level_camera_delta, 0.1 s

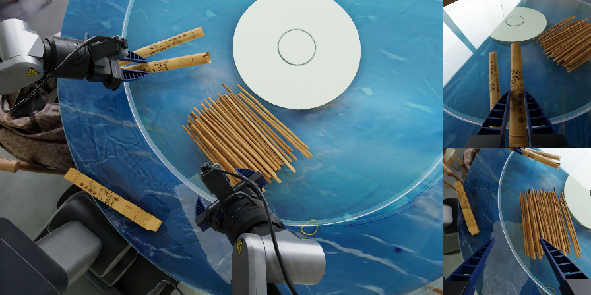R -3 751 16, -30 87 40, 80 0 60, 100. L -203 828 323, 74 66 14, 19 0 -98, 28. Camera 914, 0 99 14, 100 0 0

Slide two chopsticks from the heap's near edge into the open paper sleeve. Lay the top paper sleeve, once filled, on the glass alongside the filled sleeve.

R500500500 L525505511501481498493
